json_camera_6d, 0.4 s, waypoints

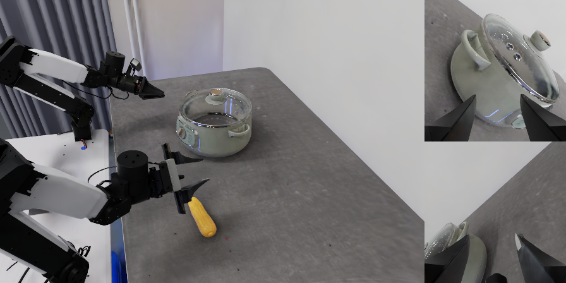R -26 71 788, 84 -20 51, 24 97 -3, 45. L -178 -163 1114, 95 29 7, 9 -7 -99, 44. Camera 692, 0 -79 -61
{"right": {"position": [-0.026, 0.071, 0.788], "rotation": [0.487, -0.146, -0.861, 0.244, 0.969, -0.026], "gripper": 0.045}, "left": {"position": [-0.178, -0.163, 1.114], "rotation": [0.288, -0.953, 0.092, 0.092, -0.069, -0.993], "gripper": 0.044}}

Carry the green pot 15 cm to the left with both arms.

{"right": {"position": [0.026, -0.004, 0.900], "rotation": [0.637, 0.275, -0.721, 0.091, 0.901, 0.424], "gripper": 0.044}, "left": {"position": [-0.138, -0.189, 1.154], "rotation": [0.305, -0.819, 0.486, 0.170, -0.455, -0.874], "gripper": 0.044}}
